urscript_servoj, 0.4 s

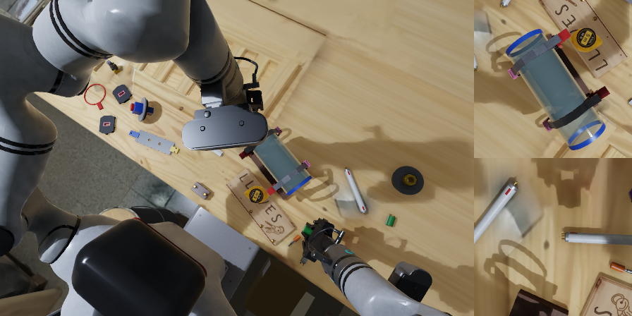R joints 34 30 -111 -125 -68 -65 315, 240 -214 173, 13 27 -95, -99 -5 -15, 18. L joints -110 -76 116 51 90 113 -95, 367 32 318, 16 -5 -99, -57 81 -14, 40. Camera 228 -95 763, 11 19 -97, 54 -84 -10
servoj([0.5904, 0.5158, -1.9359, -2.1885, -1.1900, -1.1332, 5.4998]) # right
rq_move(183) # right
servoj([-1.9231, -1.3342, 2.0168, 0.8893, 1.5707, 1.9749, -1.6634]) # left
rq_move(95) # left

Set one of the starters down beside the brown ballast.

servoj([0.8627, 0.6534, -2.0133, -2.2094, -1.2409, -1.2001, 5.6481]) # right
rq_move(255) # right
servoj([-1.9752, -1.2755, 2.0675, 0.8234, 1.5219, 1.9998, -1.6423]) # left
rq_move(97) # left
